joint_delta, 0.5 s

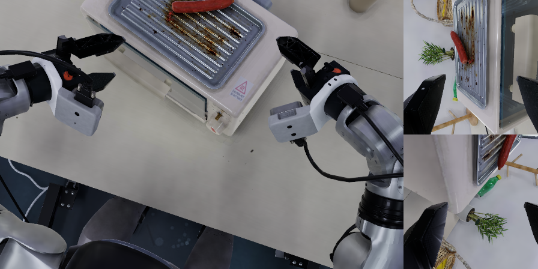R joints -79 -59 36 26 -8 -46 52, 380 -87 235, 50 69 -51, 16 51 85, 70. L joints -24 73 22 -31 -5 8 -69, 290 146 244, 69 -52 -50, -48 18 -86, 70. Camera 127 -47 822, 18 7 -98, 35 -94 0

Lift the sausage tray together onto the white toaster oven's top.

R498500494502503505504500 L500506499509499508497501
